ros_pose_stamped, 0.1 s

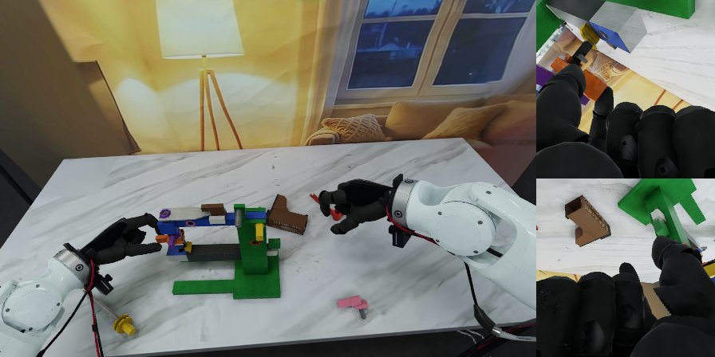R 438 -139 227, -15 70 -70, -98 -22 -2, 28, tips 13 -126 203, 25 -150 200, -1 -111 118, 8 -116 107, 22 -114 97. L 456 235 156, 3 -97 -22, 99 5 -11, 20, tips -10 141 196, -2 159 188, -10 125 107, -2 127 93, 8 125 80. Camera 77 -4 704, 72 -1 -70, -4 -100 -2
right_pose: {position: {x: 0.4383, y: -0.1394, z: 0.2269}, orientation: {x: -0.721, y: 0.573, z: 0.300, w: 0.250}}
right_gripper: {position: 0.0281}
right_thumb: {thumb_x: 0.0134, thumb_y: -0.1261, thumb_z: 0.2030}
right_index: {index_x: 0.0250, index_y: -0.1501, index_z: 0.2002}
right_middle: {middle_x: -0.0009, middle_y: -0.1115, middle_z: 0.1183}
right_ring: {ring_x: 0.0076, ring_y: -0.1158, ring_z: 0.1072}
right_little: {little_x: 0.0221, little_y: -0.1136, little_z: 0.0965}
left_pose: {position: {x: 0.4565, y: 0.2348, z: 0.1562}, orientation: {x: 0.514, y: 0.589, z: -0.459, w: 0.422}}
left_gripper: {position: 0.0204}
left_thumb: {thumb_x: -0.0100, thumb_y: 0.1412, thumb_z: 0.1961}
left_index: {index_x: -0.0015, index_y: 0.1586, index_z: 0.1877}
left_middle: {middle_x: -0.0105, middle_y: 0.1251, middle_z: 0.1072}
left_ring: {ring_x: -0.0016, ring_y: 0.1269, ring_z: 0.0926}
left_little: {little_x: 0.0083, little_y: 0.1248, little_z: 0.0804}

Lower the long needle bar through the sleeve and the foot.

right_pose: {position: {x: 0.4292, y: -0.1486, z: 0.2059}, orientation: {x: -0.704, y: 0.619, z: 0.294, w: 0.189}}
right_gripper: {position: 0.0266}
right_index: {index_x: 0.0249, index_y: -0.1506, index_z: 0.2005}
left_pose: {position: {x: 0.4526, y: 0.2689, z: 0.1598}, orientation: {x: 0.535, y: 0.596, z: -0.439, w: 0.407}}
left_gripper: {position: 0.0309}
left_thumb: {thumb_x: -0.0120, thumb_y: 0.1391, thumb_z: 0.1971}
left_index: {index_x: -0.0027, index_y: 0.1609, index_z: 0.1892}
left_little: {little_x: 0.0083, little_y: 0.1248, little_z: 0.0803}
